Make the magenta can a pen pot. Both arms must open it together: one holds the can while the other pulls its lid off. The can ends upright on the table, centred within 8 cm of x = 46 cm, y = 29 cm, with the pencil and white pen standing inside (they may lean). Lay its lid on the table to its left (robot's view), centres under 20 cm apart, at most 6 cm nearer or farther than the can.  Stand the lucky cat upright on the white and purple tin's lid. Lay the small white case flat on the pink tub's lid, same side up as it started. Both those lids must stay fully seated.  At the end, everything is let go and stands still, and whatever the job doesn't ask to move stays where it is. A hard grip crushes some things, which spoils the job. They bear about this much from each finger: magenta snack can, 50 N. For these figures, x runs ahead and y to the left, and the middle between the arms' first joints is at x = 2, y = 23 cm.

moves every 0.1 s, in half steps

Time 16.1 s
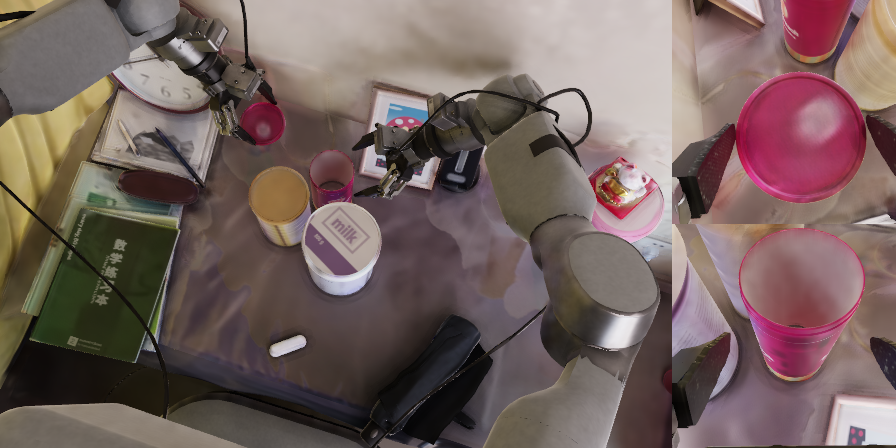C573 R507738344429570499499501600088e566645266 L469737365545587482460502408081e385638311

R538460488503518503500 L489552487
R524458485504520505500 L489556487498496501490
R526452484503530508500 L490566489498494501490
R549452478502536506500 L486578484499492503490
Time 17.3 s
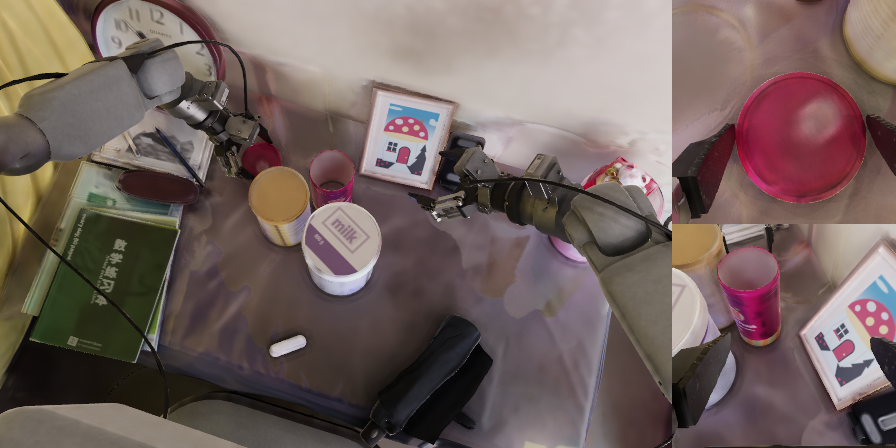C573 R534716336439563547561500579088e601632220 L465768360547587486469501405081e390652307

R527476488501518502500 L497522497
R514478491501512504500 L494520496
R511482496503512501500 L495518498
R511486496503510501500 L496518495
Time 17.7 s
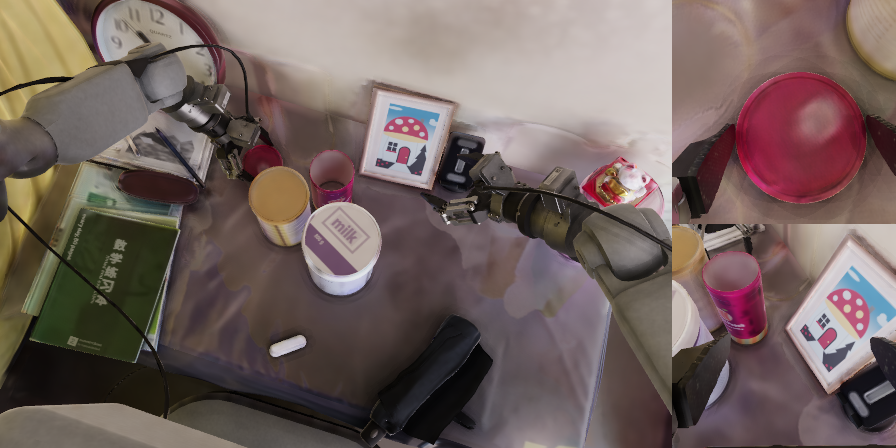C573 R538712334444562554569500572088e602630212 L465770360547587486469501405081e392653307

R506486493501506502500 L496516495
R509488497501508502500 L494516496
R508488499501508502500e501504480 L495516498
R508490497501508502500 L495516498
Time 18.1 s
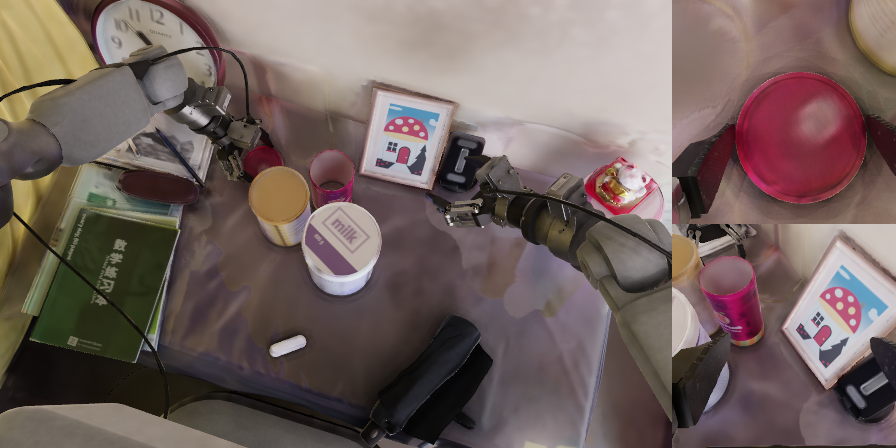C573 R540710333446562557573501568088e603629208 L465772360547587486469501405081e393654306

R506490500 L494514496
R502494499 L494512496499500503514
R500496500 L496510495499500503513
L496508495499500503511
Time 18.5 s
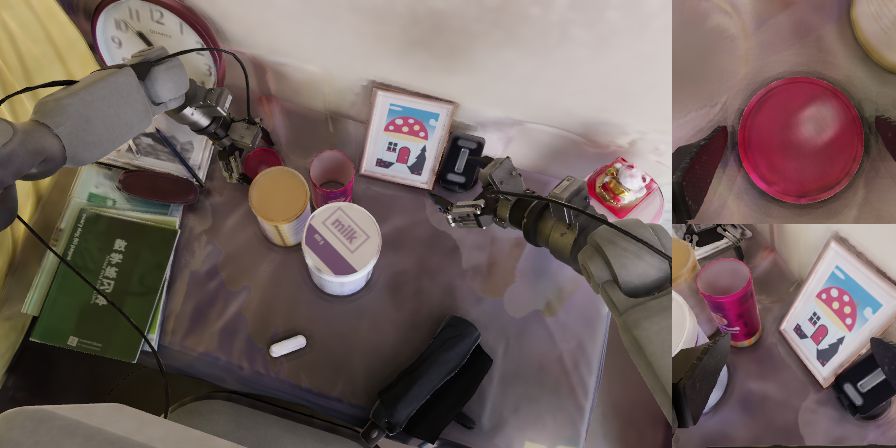C573 R541710333447561558574501567088e603629207 L465773360547587485469501405091e394655306

L494506496
L494506496
L497506497e498508494
L497504497
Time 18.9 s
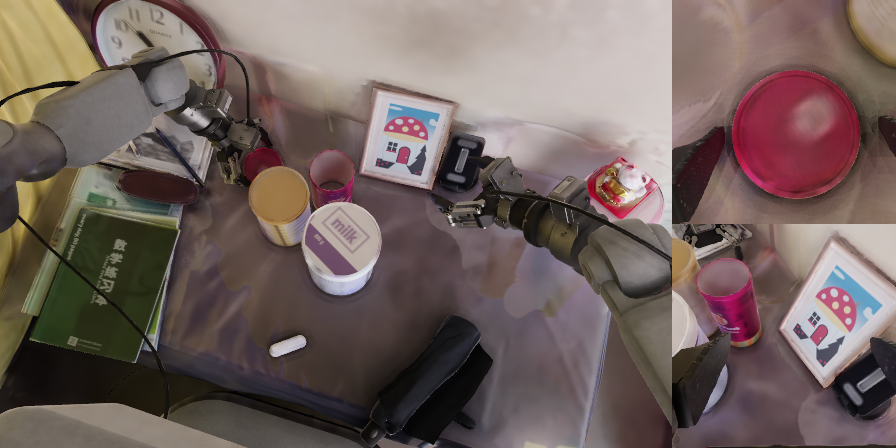C573 R541710333447561558574501567088e603629207 L464773360546588485469500405093e394655306

hold
hold
hold
hold
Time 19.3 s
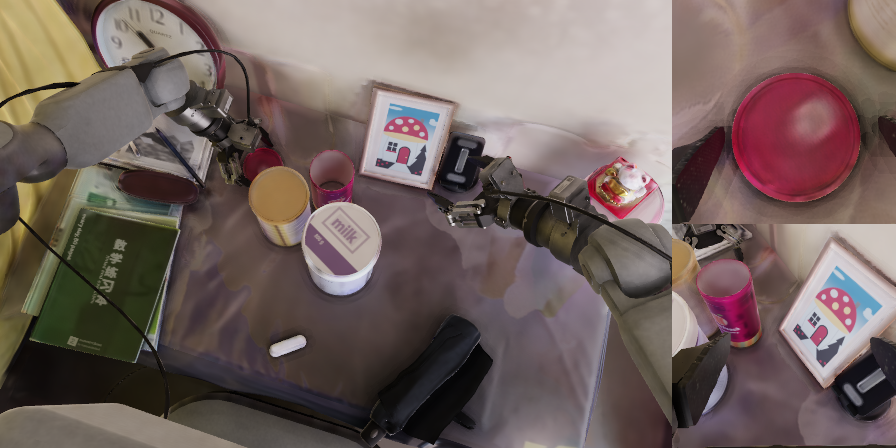C573 R541710333447561558574501567088e603629207 L464773360546588485469500405093e394656306

hold
hold
hold
R485506505491512499500 L498476501
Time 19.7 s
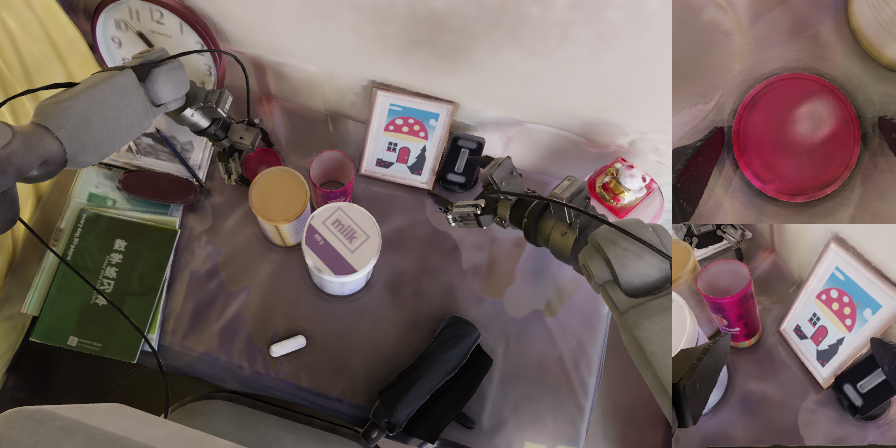C573 R541710333448562559576502565088e603630207 L464773360546588485469500405093e393655306

R472512510482522498500 L498450501
R450510508478524499500 L484442508510508509488
R448508510478526499500 L469448509519514517488
R448508510478526497500 L458462502521518522478
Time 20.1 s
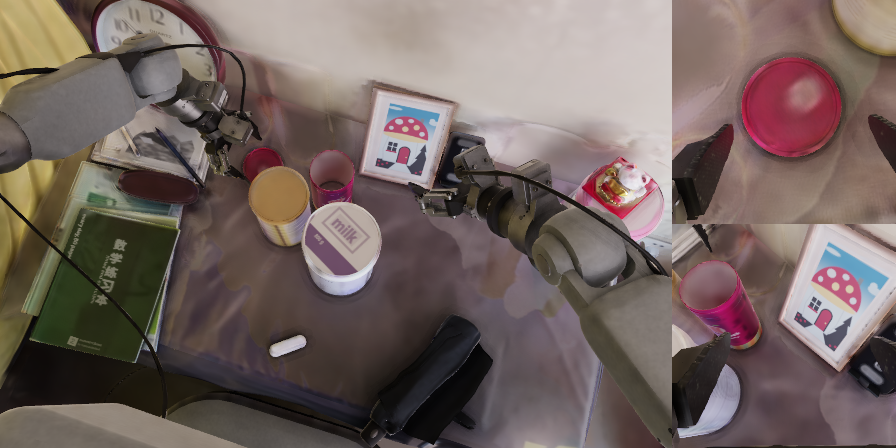C573 R535713335462572557588510546088e602632212 L457764361536593490464504407080e384647306

R448512510478528497500 L453474500522520524484
R448510510478528499500 L453478500522520524477
R450512508478526499500 L451478501520518525484
R453512511478526497500e478506578 L449478501520518525480
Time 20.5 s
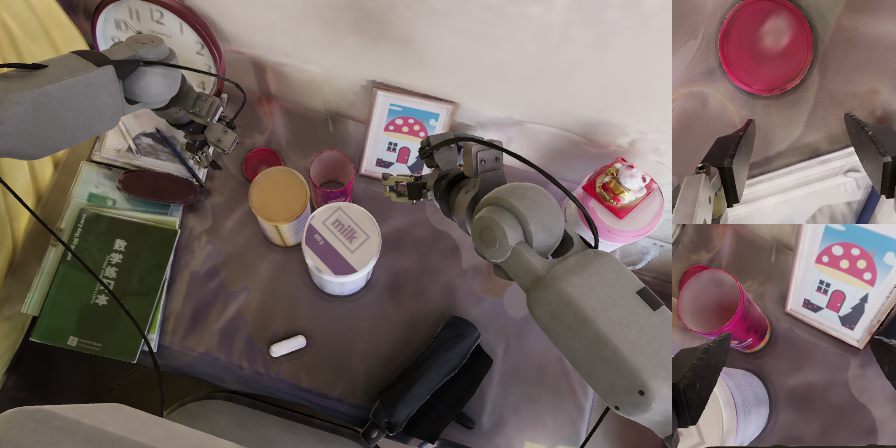C573 R526717337474582551596515523088e598638224 L445761362517599502451510413055e376640306

R454512513478528497500e475494588 L451478501522520524487
R459512517477528496505 L447480500520520525485e471480489
R461514514477528496505 L448480498520518525491e475484490
R459512517478528497500 L450482497520516525490
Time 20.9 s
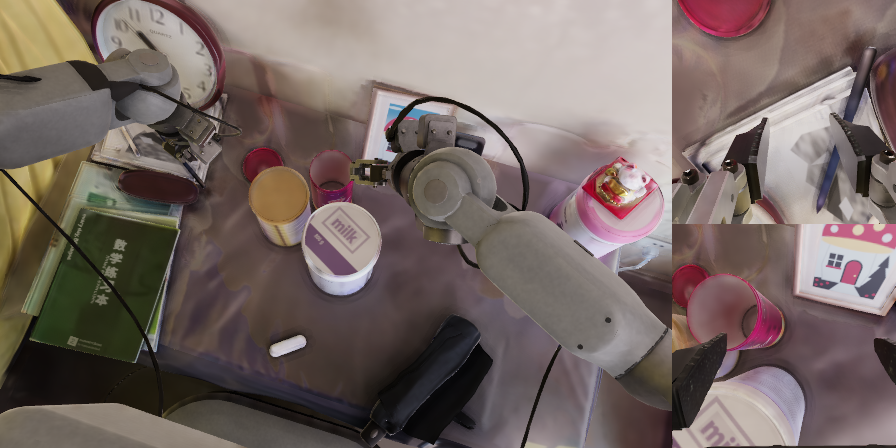C573 R517720339486591539599516499092e591639241 L433757363499599516438512422038e371635304

R460510519478528497500e453488587 L447482496520518525493
R463510520480530497500e449482587 L445482495520518525494
R469512520478530493500 L442484493518518527500
R466516517477530496500 L444486493518518527500
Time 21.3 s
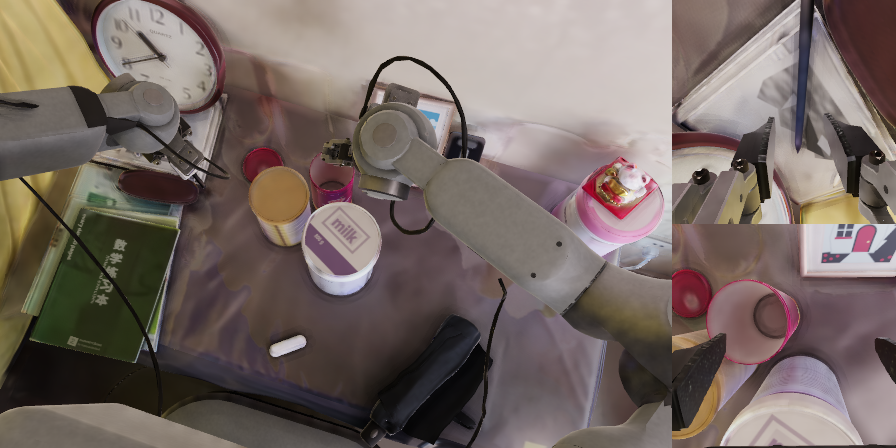C573 R509723341495597525596512475092e579639258 L420753364483593532427510432031e367631303

R464514519478530497500 L443484495518518525500
R464512519478530497500 L440486492518518527500
R464510519478530497500e426496561 L442486493518516527500e481504483
R482506515488518496500e454490538 L466494489509510514500e484510485
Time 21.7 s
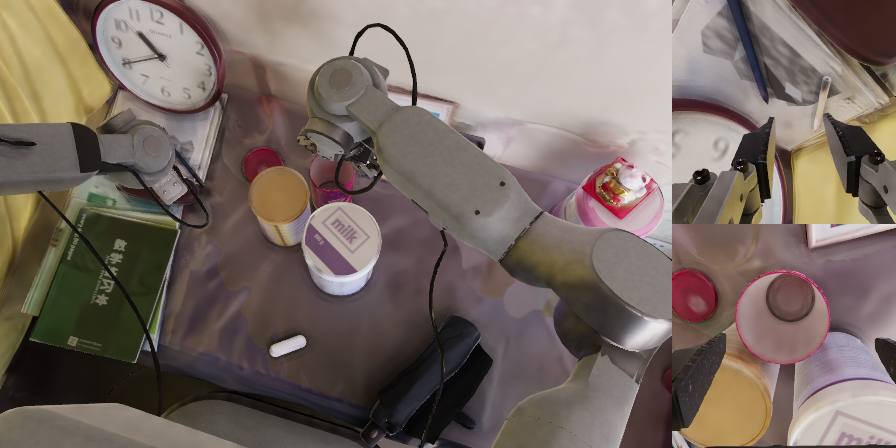C573 R500726343499599510589505455092e566640270 L408750363471583547418504442031e364630301

R493506515492514495500 L473508491507506508500
R490508508489516498500 L470508505511508513500
R482506509489514500500 L465516498507508514500
R493504509493510498500 L476514498503506509500e494520489
